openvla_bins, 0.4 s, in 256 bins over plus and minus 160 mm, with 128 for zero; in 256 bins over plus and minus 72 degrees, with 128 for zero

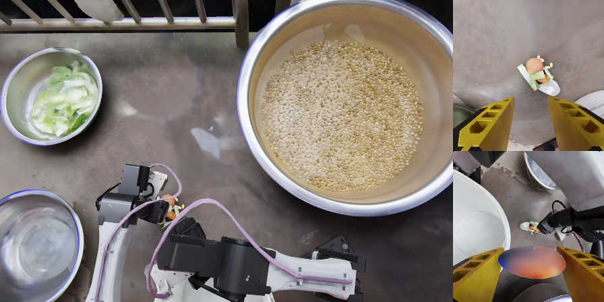R -98 213 712, -50 17 85, -47 -88 -9, 78. L -215 160 960, 7 16 99, 95 30 -12, 50. Camera 1083, -7 -22 -97

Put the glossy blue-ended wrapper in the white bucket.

143 157 121 129 125 118 200 137 126 131 127 126 123 138
